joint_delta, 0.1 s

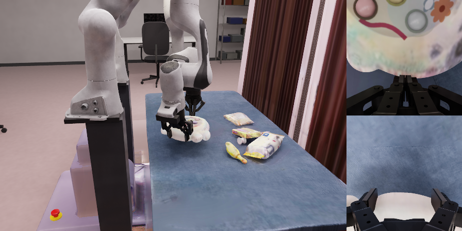R joints 19 40 -14 -147 128 157 -42, 297 -263 81, 12 18 -98, -85 53 -1, 70. L joints -22 44 -14 -130 -19 177 53, 392 -60 93, -5 -19 -98, -93 36 -2, 1. Camera 167 -1289 603, 10 92 -38, 99 -11 0

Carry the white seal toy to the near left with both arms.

R501478519499489493516501 L494485480493492480489499
